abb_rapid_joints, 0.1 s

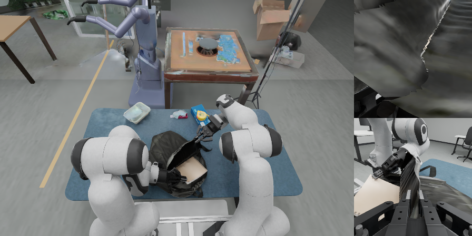R joints 18 36 -23 -103 59 73 159, 480 -60 198, -54 78 -31, 80 59 8, 10. L joints 18 11 -19 -165 -89 109 5, 259 16 122, -1 -97 -26, 56 -22 80, 4. Camera -98 78 1133, 62 -1 -78, 2 -100 3
T_ROB_R: MoveAbsJ [18.0,35.6,-23.5,-102.7,59.1,72.5,159.0], vmax, fine, tool0;
T_ROB_R: g_MoveTo 10.5;
T_ROB_L: MoveAbsJ [17.8,10.7,-19.5,-164.7,-88.9,108.5,5.2], vmax, fine, tool0;
T_ROB_L: g_MoveTo 4.1;

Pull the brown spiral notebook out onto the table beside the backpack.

T_ROB_R: MoveAbsJ [18.1,37.4,-23.8,-101.4,60.0,74.9,157.4], vmax, fine, tool0;
T_ROB_R: g_MoveTo 0.4;
T_ROB_L: MoveAbsJ [17.8,13.3,-19.0,-160.9,-87.2,108.9,3.2], vmax, fine, tool0;
T_ROB_L: g_MoveTo 0.0;
